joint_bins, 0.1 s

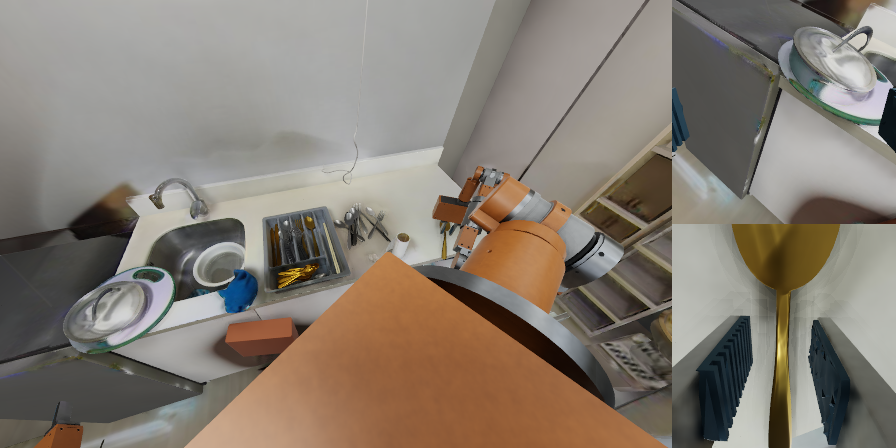R joints 102 -60 -18 -81 -2 113 -13, 161 -807 35, 0 0 -100, -89 -47 0, 27. L joints -66 -94 100 -130 15 38 -24, 467 383 147, 93 -1 -36, 9 -96 27, 88. Torso joints 319. Base. Head -45 48. Camera 41 -42 765, 48 -47 -74, -71 -71 -1

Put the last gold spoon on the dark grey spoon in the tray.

127 127 128 130 128 124 128 69 128 128 128 128 128 128 128 255 128 128 128 128 128 128
